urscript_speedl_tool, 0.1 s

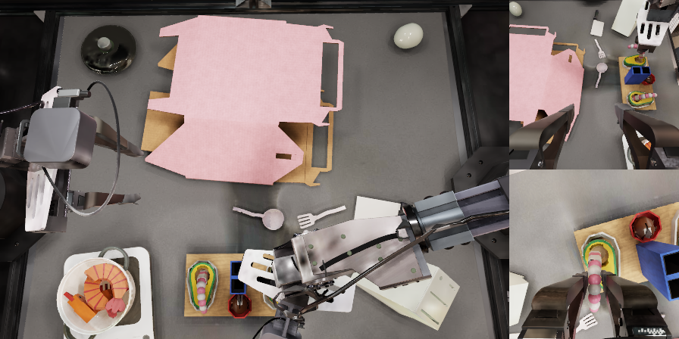R 46 597 -36, -4 98 -18, -96 1 26, 13. L -157 445 106, 64 77 0, 0 0 -100, 47. Camera 698, -1 97 24, 100 1 0

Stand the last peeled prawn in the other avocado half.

speedl(in_tool([-0.005, 0.017, -0.004, 0.09, 0.12, -0.01]), a=5) # right
rq_move(255) # right
speedl(in_tool([0.000, 0.000, 0.000, 0.00, 0.00, 0.00]), a=5) # left
rq_move(19) # left
